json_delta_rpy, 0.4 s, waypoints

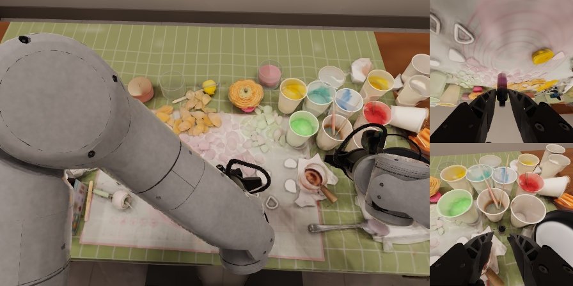R 403 -299 97, 58 -12 -81, -20 -98 1, 32. L 356 10 108, 65 14 -74, -20 98 0, 20. Camera 119 14 748, 44 1 -90, 3 -100 0

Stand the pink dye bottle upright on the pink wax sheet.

{"right": {"position": {"x": 0.3, "y": 0.3, "z": -0.4}, "grip": 0.41}, "left": {"position": {"x": 0.9, "y": 1.1, "z": -25.6}, "rotation": {"roll": 0.0, "pitch": 0.0, "yaw": 0.1}, "grip": 0.17}}
